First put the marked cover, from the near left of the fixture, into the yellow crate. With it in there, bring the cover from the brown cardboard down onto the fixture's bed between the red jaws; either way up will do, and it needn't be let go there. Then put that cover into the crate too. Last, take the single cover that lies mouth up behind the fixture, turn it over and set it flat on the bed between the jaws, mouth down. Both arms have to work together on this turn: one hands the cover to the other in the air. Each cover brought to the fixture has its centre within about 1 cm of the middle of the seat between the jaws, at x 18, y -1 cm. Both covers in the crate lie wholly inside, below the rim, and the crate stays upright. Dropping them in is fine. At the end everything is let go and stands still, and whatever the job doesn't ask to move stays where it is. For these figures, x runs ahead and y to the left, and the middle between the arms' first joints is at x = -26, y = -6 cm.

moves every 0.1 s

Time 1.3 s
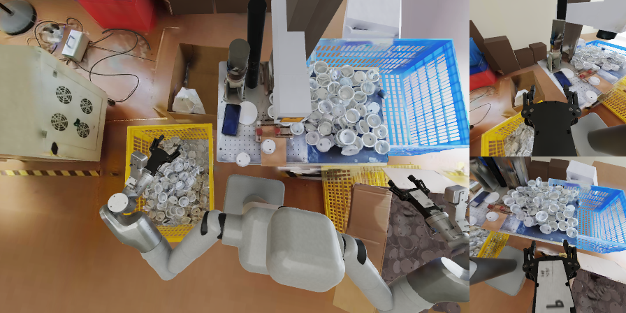C582 R650675263481558580597497525070e637684153 L436673295546525585588501453070e433696177

L504502502500501500500e498500502
L514508508499505501500e493500507
L530515515498511502500e486500516
L546522520497517503500e480500524
L559529520496521505500e477498531
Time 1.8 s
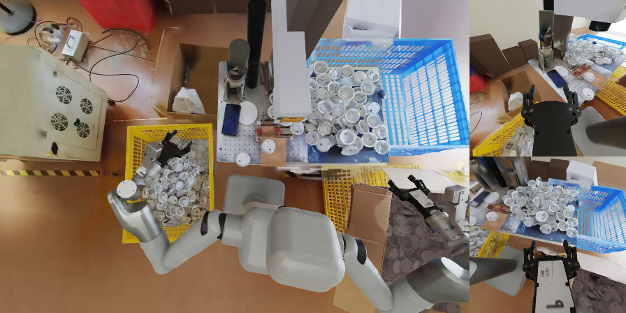C582 R650675263481558580597497525070e637684153 L448681302558530576579502439070e428696183

L570534516495525507500e475496536
L576539509495528509500e474493540
L577543499495529510500e475489543
L573546489494529512500e478486543
L565548479494528513500e480482543
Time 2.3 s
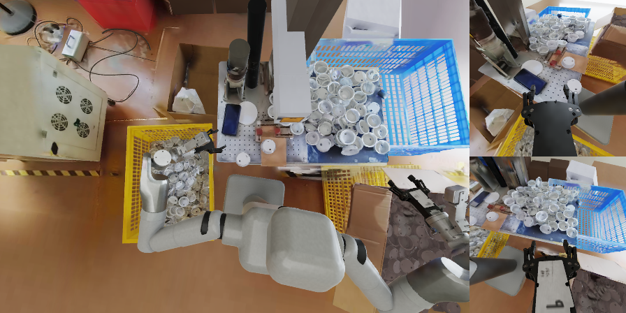C582 R650675263481558580597497525070e637684153 L484702303578548539542505409070e416691203

L555548472494527514500e483480540
L542547468494525514500e487479537
L529542467495522512500e490479532
L518535470496518511500e493481525
L511527476496513509500e496486519
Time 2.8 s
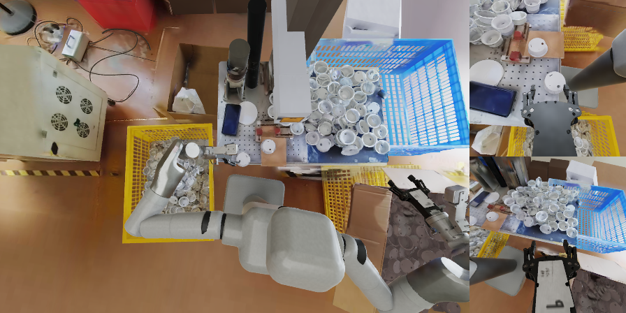C582 R650675263481558580597497525070e637684153 L500723289574567505505501400070e410682218

L506515485498508505500e498491511
L502506493499503502500e499496504
L501502498
hold
hold
